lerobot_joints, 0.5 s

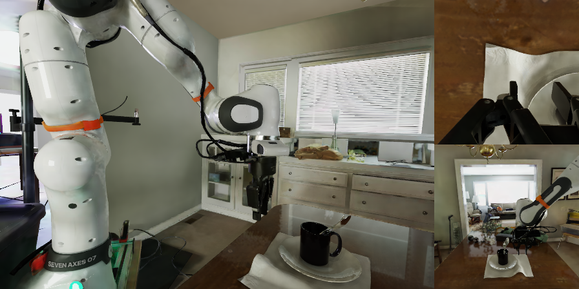R joints 6 -11 -8 -146 -2 136 48, 440 -14 171, -1 0 -100, 75 66 -1, 45. Camera 173 -535 410, 26 96 -8, 97 -26 2
{"j1.pos": 5.9, "j2.pos": -11.0, "j3.pos": -7.7, "j4.pos": -146.1, "j5.pos": -2.5, "j6.pos": 136.0, "j7.pos": 48.0, "grip.pos": 51}

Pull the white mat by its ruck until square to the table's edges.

{"j1.pos": 6.0, "j2.pos": -10.7, "j3.pos": -7.8, "j4.pos": -145.7, "j5.pos": -2.5, "j6.pos": 136.2, "j7.pos": 48.1, "grip.pos": 51}
